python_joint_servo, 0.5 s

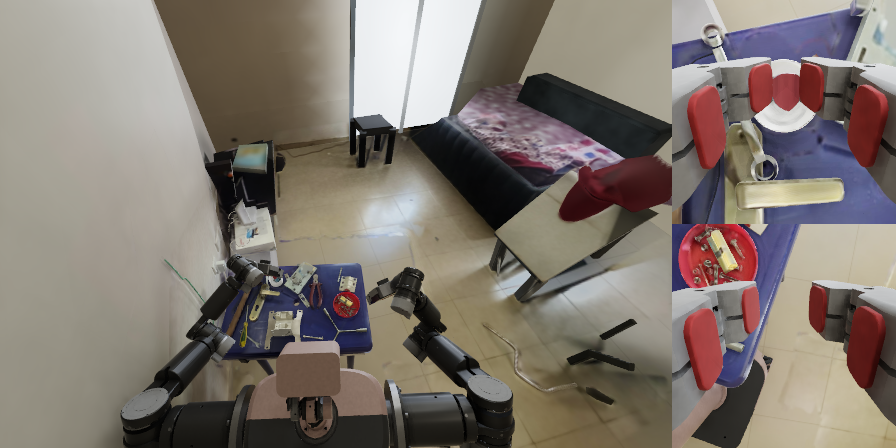R joints -42 104 -134 112 23 -135 -138, 455 -217 153, 32 13 -94, 35 -94 -1, 48. L joints -142 -97 129 -62 -17 83 -27, 651 254 60, 43 -12 -89, -24 -97 1, 22. Camera -84 -58 1225, 67 0 -74, -3 -100 -3
right.servo_j([-0.738, 1.820, -2.341, 1.963, 0.398, -2.361, -2.413])
right.gripper.move(0.048)
left.servo_j([-2.478, -1.693, 2.260, -1.085, -0.297, 1.442, -0.475])
left.gripper.move(0.022)

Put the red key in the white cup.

right.gripper.move(0.046)
left.servo_j([-2.478, -1.693, 2.260, -1.084, -0.297, 1.442, -0.475])
left.gripper.move(0.043)
